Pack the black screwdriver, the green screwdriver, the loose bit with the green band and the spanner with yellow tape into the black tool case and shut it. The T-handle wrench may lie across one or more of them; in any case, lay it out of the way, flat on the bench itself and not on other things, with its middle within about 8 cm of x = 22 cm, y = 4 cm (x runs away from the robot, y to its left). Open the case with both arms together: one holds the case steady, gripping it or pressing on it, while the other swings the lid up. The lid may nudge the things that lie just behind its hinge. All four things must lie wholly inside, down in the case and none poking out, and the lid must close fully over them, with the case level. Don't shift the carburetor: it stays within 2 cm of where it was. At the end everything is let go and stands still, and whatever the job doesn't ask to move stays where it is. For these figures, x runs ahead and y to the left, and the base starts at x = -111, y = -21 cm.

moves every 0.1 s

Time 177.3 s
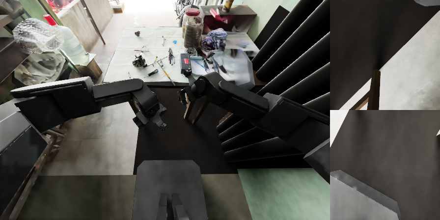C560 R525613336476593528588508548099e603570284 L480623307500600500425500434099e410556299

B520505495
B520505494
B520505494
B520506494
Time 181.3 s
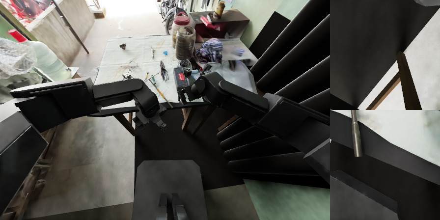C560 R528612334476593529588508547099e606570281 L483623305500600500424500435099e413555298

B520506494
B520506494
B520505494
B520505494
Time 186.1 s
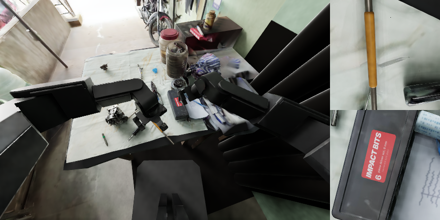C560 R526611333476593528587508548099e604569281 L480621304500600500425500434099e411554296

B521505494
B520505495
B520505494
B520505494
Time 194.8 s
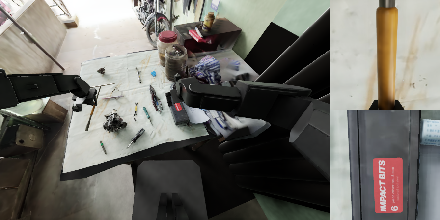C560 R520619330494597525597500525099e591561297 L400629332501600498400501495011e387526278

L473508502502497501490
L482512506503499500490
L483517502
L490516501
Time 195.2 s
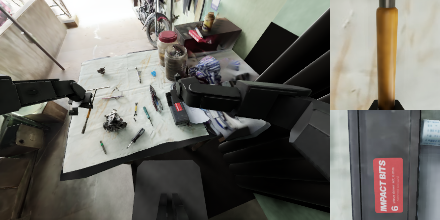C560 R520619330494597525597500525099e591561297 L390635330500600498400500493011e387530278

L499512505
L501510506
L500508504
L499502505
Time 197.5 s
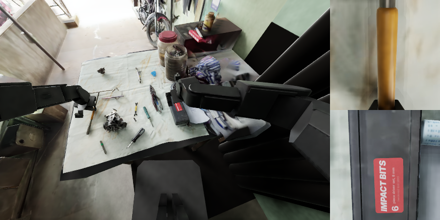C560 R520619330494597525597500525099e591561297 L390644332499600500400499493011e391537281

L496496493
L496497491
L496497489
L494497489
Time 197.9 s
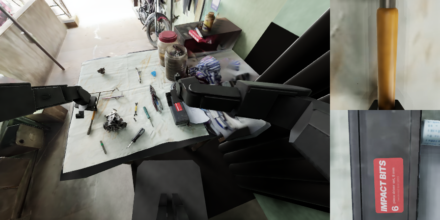C560 R520619330494597525597500525099e591561297 L391644331500600501400500494011e391537281

L493498490
L492499491
L492499492
L492499492
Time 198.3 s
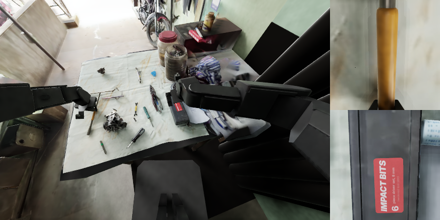C560 R520619330494597525597500525099e591561297 L391644331501600501400501494011e390536280

L491499492
L491499492
L491499492
L493498493
L496498497
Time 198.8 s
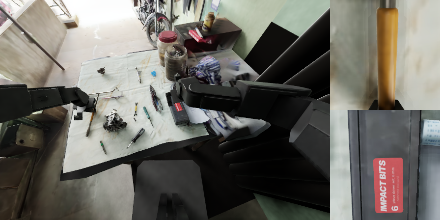C560 R520619330494597525597500525099e591561297 L390644329500600500400501493010e390536279

L499498500
L500498501
L499498501
L500498501
L500498501
L500498501
L500498501
L500498501
L500498501
L500498501
hold
hold
L500498501
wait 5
L500498501500501500524
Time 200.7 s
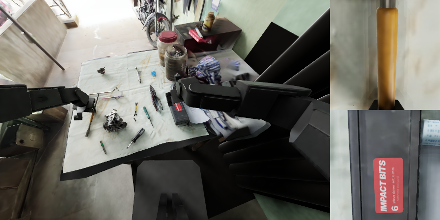C560 R520619330494597525597500525099e591561297 L390644329500600500400500493012e389536279

L500498501500501500524
L499498501500500500520
hold
hold
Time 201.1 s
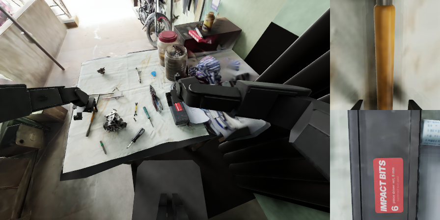C560 R520619330494597525597500525099e591561297 L390644329500600500400500493033e389535279

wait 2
L499485500
L500470500
L510462502500496499467
L521466502499493498467
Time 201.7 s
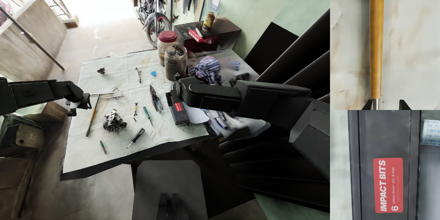C560 R520619330494597525597500525099e591561297 L389633329498600499401498488010e386529276

L527479501499497496481
L532486503498493496500
L534488503496485497500
L531492506498493497500
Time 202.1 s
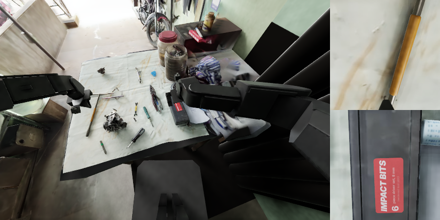C560 R520619330494597525597500525099e591561297 L395628328501600494404499471000e386526276

L538492509498494496500
L544492508496488497500
L539492510498494497500
L542492511499494496500
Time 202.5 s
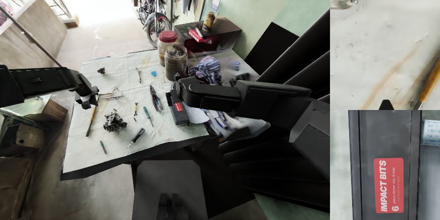C560 R520619330494597525597500525099e591561297 L405626329505599490409500459000e388527280

L541491508497487497500e511507511
L536493508498493497500
L543497504497493495500
L542500498494487496500
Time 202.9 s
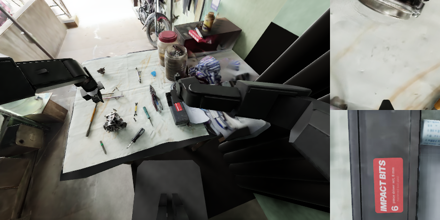C560 R520619330494597525597500525099e591561297 L416622332509599488421500439000e391528283

L536501500497493497500
L539499502498492496500
L540499497495486496500
L535502499497493496500
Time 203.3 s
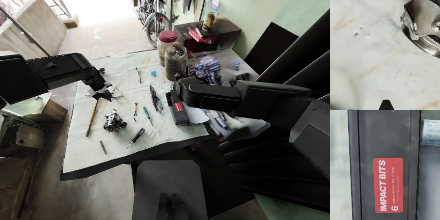C560 R520619330494597525597500525099e591561297 L428620332515598486432500427000e394533285

R499504506 L537502500498492495500
R496510511 L537501496497485495500
R498515515 L547503494497483492500
R496517514 L550504494497483491500
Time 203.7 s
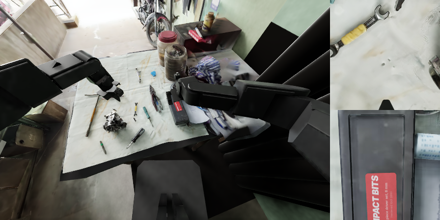C560 R520621334494596527597499525099e590562297 L441619331522597488449501414000e396544283

R494517510 L547504494497482491500e513556485
R496520506498502500500 L547504494497481490500e514550485
R498520501497502500500 L536506497498481495500
R498518498497502500500 L536509492496480493500
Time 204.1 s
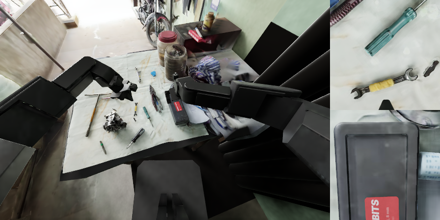C560 R519625338495596527597498525099e587563297 L457617331537593494473505404000e399559278

R498515497 L532512486495484497500
R498515496 L537512479495486496500e500510491
R498516495 L537510478498486495500e499516486
R498516495 L536509476500486495500
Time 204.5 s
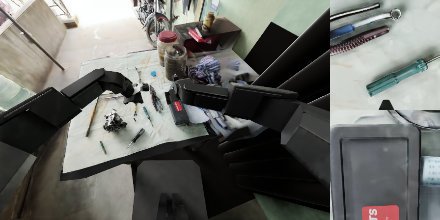C560 R519629339495596527597498524099e586565297 L472622328543590503503502400000e399564275

R497512495 L525506479499493495500
R498512495 L527503479500493494500
R498513495 L532502487502486494500
R498513494 L530504479500493495500
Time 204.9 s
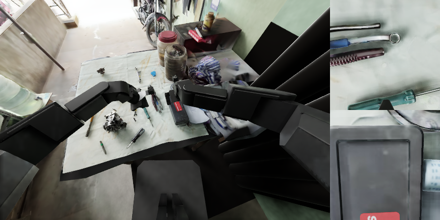C560 R519631339495596527597498524099e586566296 L479624323545588512521503402000e399571268

R498513493 L533507476499493494500
R498514494 L539504481502487493500
R498513494 L535503478500492493500
R499514494497501501500 L537504474499493493500
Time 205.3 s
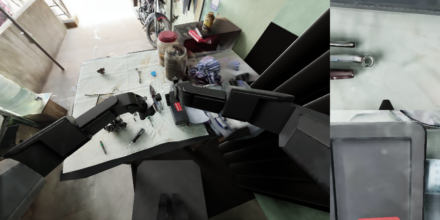C560 R519633339495596527597498524099e586567295 L488628318547586521537503407000e403580262

R499514495 L535503483502487493500
R500513494 L535502479500492493500
R500511493 L537504475499492493500
R498508494 L535504482502486493500
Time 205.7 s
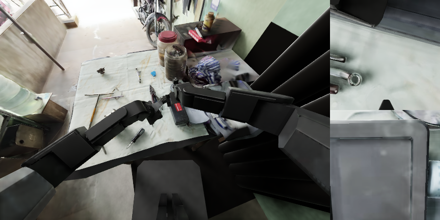C560 R520635339495596527597499524099e586568295 L497630315545582534554505416000e409589256

R499507495 L534503478499492492500
R499507494 L531507479498496494500
R498507494 L524508491501493496500
R498506495 L525516489499496496500e524518484
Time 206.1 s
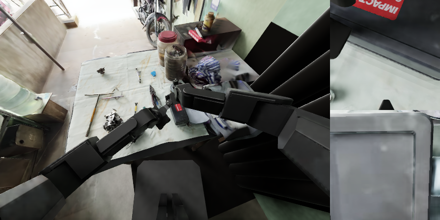C560 R520636338494596526597499524099e586569294 L504631312546579541562504422000e416595251

R498502498 L521521488497499497500
L511521495497499499500
L506515498
L508513496
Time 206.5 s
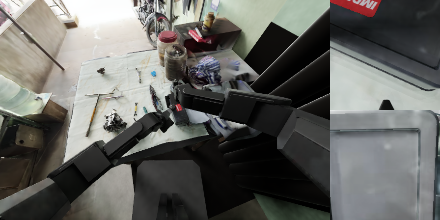C560 R519637338494597525597500523099e585569294 L509637311547578540563502422000e420599248

L509511496
L509511496
L508511496
L509511495
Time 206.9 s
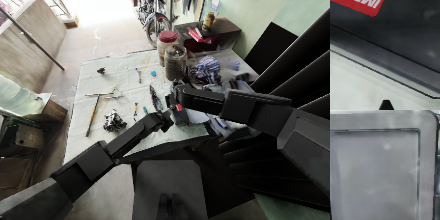C560 R519637338494597525597500523099e585569294 L509639312547578541564502423000e422599248

L510511495
L510510494
L508507494
L507505494
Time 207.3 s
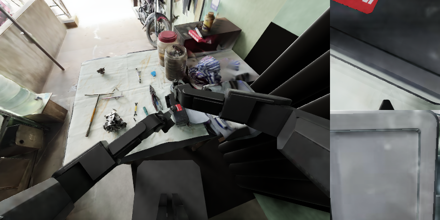C560 R519637338494597525597500523099e585569294 L510642312547578540564501423000e423600248

L507503494
L507503494
L507503494
L507503494
L505503495
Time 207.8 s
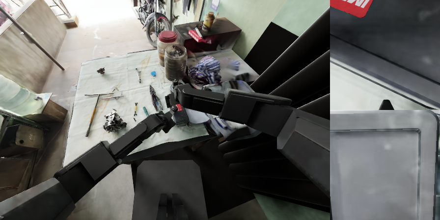C560 R519637338494597525597500523099e585569294 L512642311548578540563501423000e424600248

L502503496
L501501498
hold
hold
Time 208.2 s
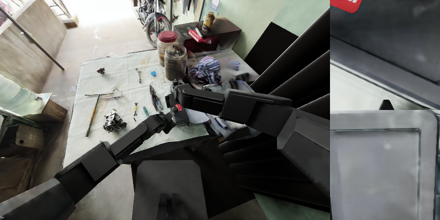C560 R519637338494597525597500523099e585569294 L512643310548579539563500423000e424600248

hold
hold
R501499500500500500468 L504499501500501500500
R501499500500500500468 L508499503500503500500
R502500500500500500481 L508498504
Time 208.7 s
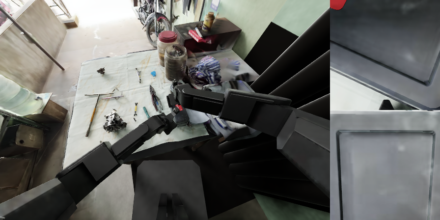C560 R519637338494597525597500525076e585569294 L514644309549579537561499421000e425601248

R503500500500500499492 L504496507
R504498500499500504492 L502497506
R505496501498500509492 L501496506
R504493500497500516490 L502496506
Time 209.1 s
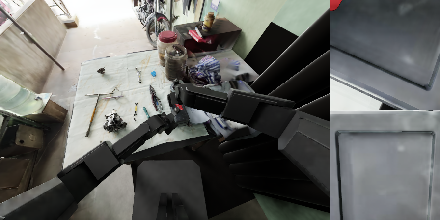C560 R519636338485596522597510524076e589570292 L514644310549579537561499421000e426601249

R505493500496500518490 L503496506
R507493500496501519490 L503496506
R508493500496501518490 L503497506
R508494501496501517490 L504496506
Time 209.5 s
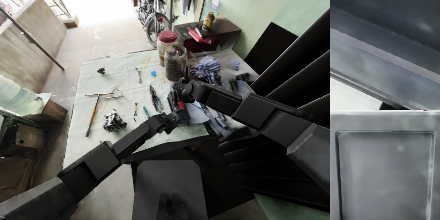C560 R520633339460590516590536523076e598573285 L514644310549579537561499421000e426601249

R509495501496500516490 L503497506
R508496501497500512490 L497493505
R507498501498501508490 L490490503
R505498501499501505490 L492481504
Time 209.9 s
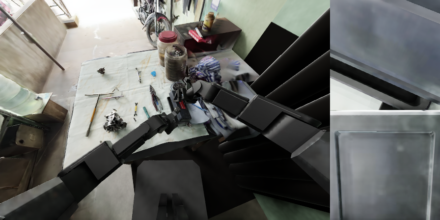C560 R521632339445583513583552521076e602574281 L515643309548580536561499421000e426601249

R504498500 L497472505
R504499500500500502490 L503475507
R504499500 L507480510503500499500
R505499501499500502490 L505492511503499499500
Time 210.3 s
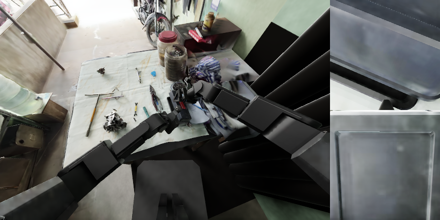C560 R521632338443581512581554521076e603575280 L515639309548580536560499420000e426601249

R506499501 L503501509503500499500
R507498502499501503490e504503493 L501505507
R507498502499501504490e504504492 L497508506
R509498502498501509490 L496507505
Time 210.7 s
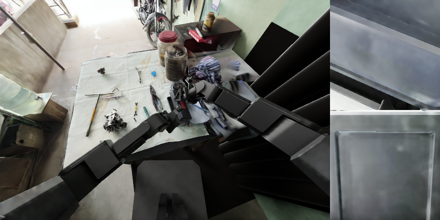C560 R522631339439579511579558520076e603576278 L517639310550578538560500420000e426601250

R510498502497500514490 L496506505
R513501503496501515490 L496506504
R514503503496501515490 L496506504
R514503501497501510514 L496506504
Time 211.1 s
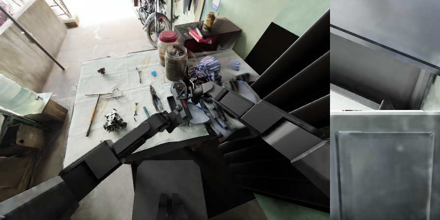C560 R524630339422563506563576517076e605578275 L517639310550577538560500420000e426601250

R514504500498502504506 L495506504
R515501501499501498500 L495506504
R518497503501501494500 L495506504
R522493504502500490500 L495506504
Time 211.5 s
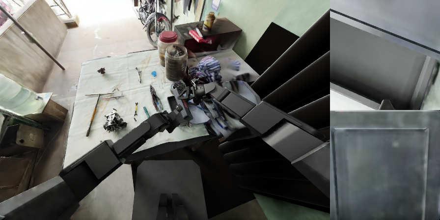C560 R526630339420560506560579515082e606579274 L517639310551577538560500420000e427601250

R526489506504500488500 L495506504
R525489506504500488489 L494506504
R523489506504500488489 L494506504
R521491505503499487484 L494506504
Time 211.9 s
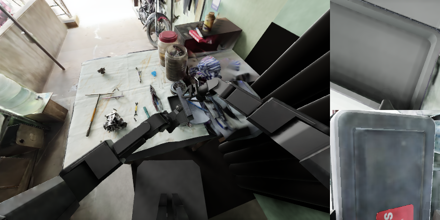C560 R531626340429570509570569518069e610574274 L517639310551577538560500420000e427601250

R522493505503500487490 L494506504
R521495505502500490494 L494506504
R522498504502501492494 L494506504
R521498505502501492494e508492499 L494506504
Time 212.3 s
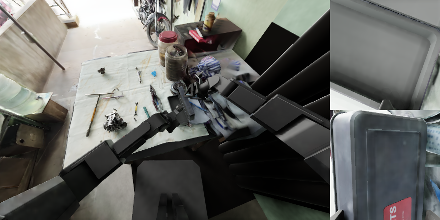C560 R534624341435576510576562521058e612572275 L517639310551577538560500420000e427601250

R522498504502501492495 L494506504
R522498506501502493500 L494506504
R522497506501502493500 L494506504
R521496506501502493500 L494506504
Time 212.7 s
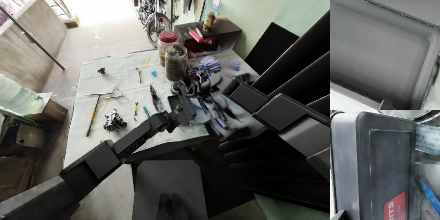C560 R537623342439579511579558521056e613571275 L517639310551577538560500420000e427601250

R518497505501501494500 L494506504
R514497504501500495500 L494506504
R511498504501500496500 L494506504
R511498503502501497500 L494506504
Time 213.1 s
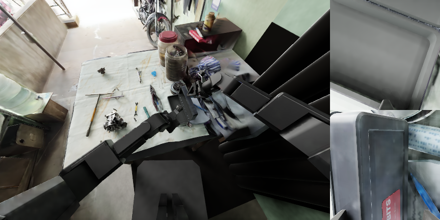C560 R538623342441580511580556521056e613570276 L517639310551577538560500420000e427601250

R511498503502501497500 L494506504
R511498503501500497500 L494506504
R508499502 L494506504
R505499503 L494506504
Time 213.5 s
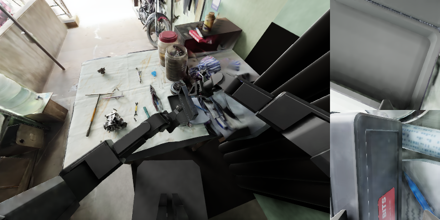C560 R540622342443581512581554522056e614569275 L517639310551577538560500420000e427601250

R503500502 L494506504
R502499502 L494506504
R502499502 L494506504
R502499502 L494506504
L494506504
L494506504
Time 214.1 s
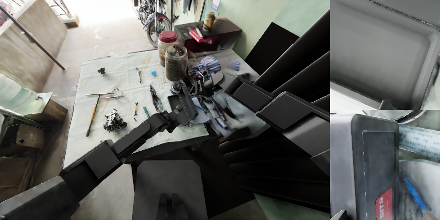C560 R541623343443581512581554521056e615568276 L517639310551577538560500420000e427601250

L494506504
L494506503
R503486500500500500513 L487494502
R505473501500500500513 L480481500
R505464499504497497496 L472468498500503502536
